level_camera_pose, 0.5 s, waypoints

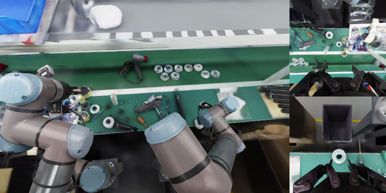R 449 887 233, 0 100 0, -100 0 -9, 54. L -300 561 276, -7 90 44, -100 -3 -9, 87. Camera 968, 4 91 42, 100 -5 0
R612722308500600500400500491054 L425640319493590544400497491087

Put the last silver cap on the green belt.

R612723307500600500400500491054 L425640319493590544400497491088
